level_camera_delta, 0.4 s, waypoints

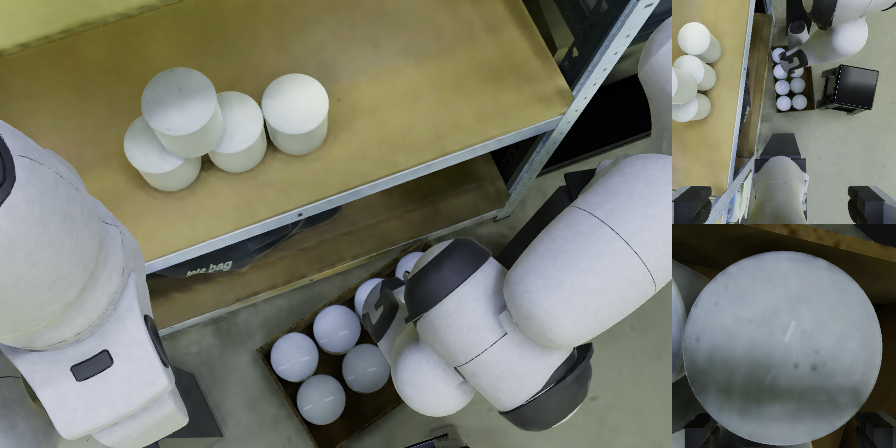R 190 1323 200, -9 99 -12, 70 -2 -71, 78. L -158 503 89, -2 100 2, 47 2 -88, 78. Camera 1409, 0 95 30, 100 0 0

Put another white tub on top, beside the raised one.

R506500508500501500499 L500500500500500500499
